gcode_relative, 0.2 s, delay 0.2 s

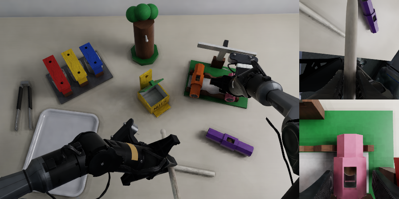R 410 -275 45, 39 -10 -92, -23 -97 1, 47. L 128 -41 206, 6 -64 -76, 43 -67 60, 14. Camera -2 1 856, 41 0 -91, 0 -100 0

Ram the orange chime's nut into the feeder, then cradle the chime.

T1 G91 G1 X5.2 Y27.8 Z3.3 A0.0 B0.0 C0.1 S45.8
T2 G91 G1 X0.0 Y0.0 Z0.0 A0.0 B0.0 C0.0 S0.0
